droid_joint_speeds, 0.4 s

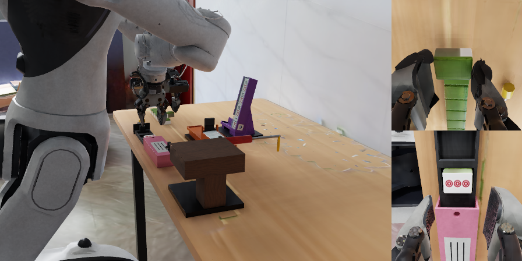R joints -22 -92 -12 -91 -28 9 71, 211 151 73, -2 22 -97, 100 0 -2, 52. L joints 38 -21 -13 -106 54 -43 -44, 313 311 63, 3 -13 -99, -100 0 -3, 34. Camera -75 -1043 442, 33 89 -31, 94 -34 0

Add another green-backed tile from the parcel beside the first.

[0.09, -0.28, -0.16, 0.28, 0.16, 0.11, 0.10, 0.57, -0.03, -0.13, 0.06, 0.01, -0.06, 0.03, -0.37, 1.00]
